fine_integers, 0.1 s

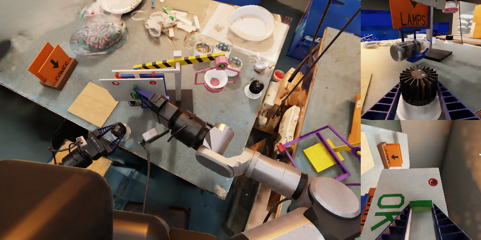R 398 -1 276, 42 91 0, 0 0 100, 34. L 333 123 43, 74 -67 5, -67 -74 0, 59. Camera 146 -165 762, 35 4 -94, 11 -99 0
39765,-132,27590,4374,19745,19804,3381,33297,12337,4312,17372,-6678,18325,5857

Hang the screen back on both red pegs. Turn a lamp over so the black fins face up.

40051,-10,27287,4400,19779,19794,2206,33384,12268,4029,17384,-6659,18320,4400
